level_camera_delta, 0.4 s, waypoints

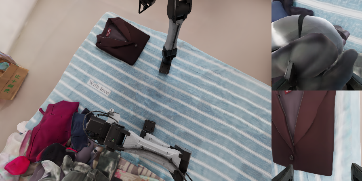R 45 706 700, -49 86 -18, 46 42 78, 69. L -157 672 -74, -40 91 -14, 89 34 -31, 58. Camera 1073, 0 98 21, 100 0 0

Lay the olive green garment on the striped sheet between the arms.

R500500500500500500501 L520501524500500499462
